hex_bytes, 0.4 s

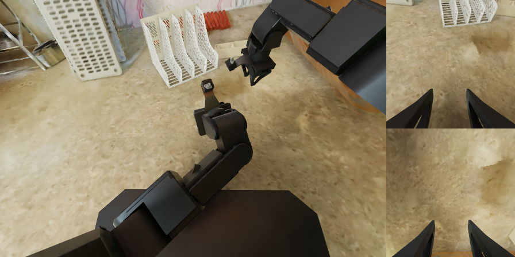R 192 446 442, 1 100 0, -33 0 94, 44. L 31 454 300, -23 70 67, 94 -1 33, 44. Base. Camera 771, -2 88 48, 100 2 0

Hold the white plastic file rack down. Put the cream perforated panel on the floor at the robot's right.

8008008008008008008F68008008008008008008D18F283F814
